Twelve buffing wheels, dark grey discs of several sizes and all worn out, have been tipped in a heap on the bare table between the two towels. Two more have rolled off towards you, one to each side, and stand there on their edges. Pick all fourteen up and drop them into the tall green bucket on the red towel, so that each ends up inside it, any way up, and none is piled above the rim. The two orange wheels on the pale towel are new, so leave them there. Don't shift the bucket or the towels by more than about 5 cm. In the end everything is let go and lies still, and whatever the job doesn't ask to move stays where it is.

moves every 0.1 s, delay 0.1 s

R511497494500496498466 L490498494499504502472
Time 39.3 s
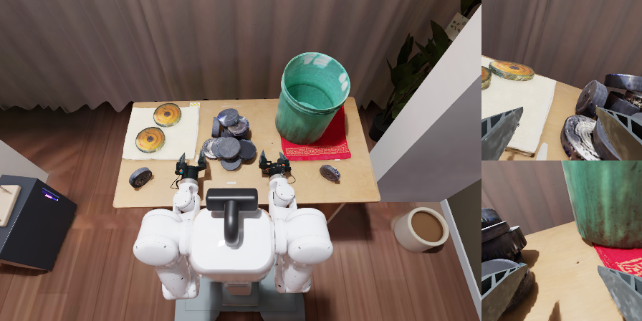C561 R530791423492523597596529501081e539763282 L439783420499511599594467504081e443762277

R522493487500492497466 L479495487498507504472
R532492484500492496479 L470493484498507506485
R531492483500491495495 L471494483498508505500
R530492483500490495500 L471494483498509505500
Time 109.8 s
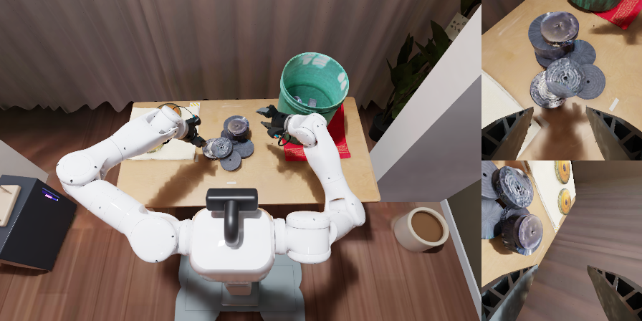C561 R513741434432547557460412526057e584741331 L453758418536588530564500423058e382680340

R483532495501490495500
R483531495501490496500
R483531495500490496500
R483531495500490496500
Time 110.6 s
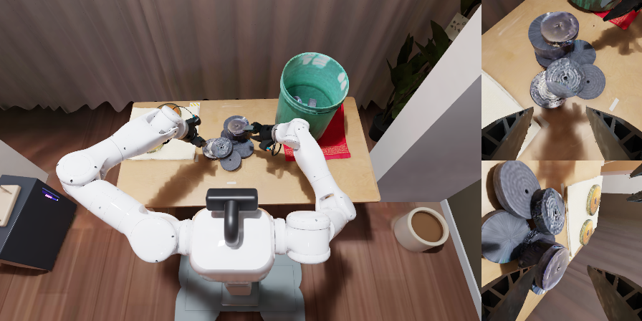C561 R500767431426556538442419509057e578744335 L453758418536588530564500423058e382680340

R488517497500494498500e502493508
R493516497500495497500
R492516498501494497500
R487518496500494497500
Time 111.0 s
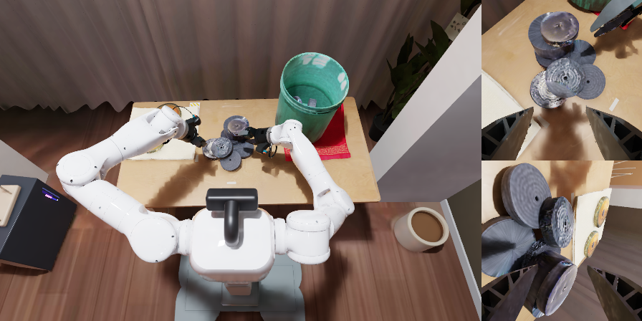C561 R495774430426559532439421502057e577742338 L453758418536588530564500423058e382680340

R491510498500497498500e502492508
R491508498500497499500e505489508
R496509500500498498500
R496509500500498499500
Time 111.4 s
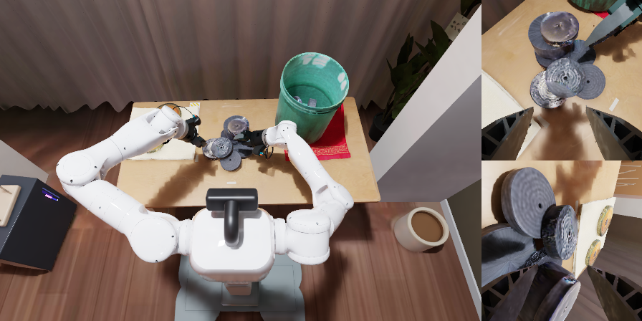C561 R491779429426561528437423499057e576740341 L453758418536588530564500423058e382680340

R494507499
R493507499500498499500e501493506
R493506499e503491508
R497506500
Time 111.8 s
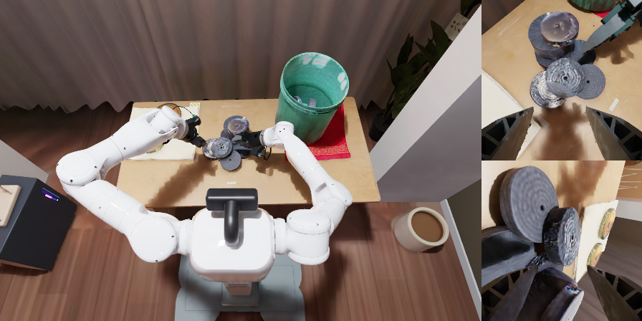C561 R489782429425561527436423497057e575739342 L453758418536588530564500423058e382680340

R498505500
R499504499
R498501499e501496503
Re501496503
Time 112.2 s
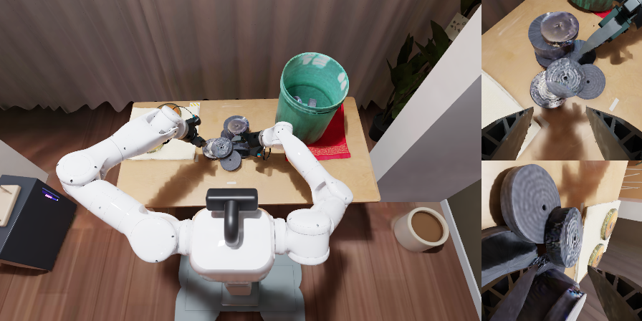C561 R488783429426561527436423497057e576738343 L453758418536588530564500423058e382680340

hold
hold
hold
hold
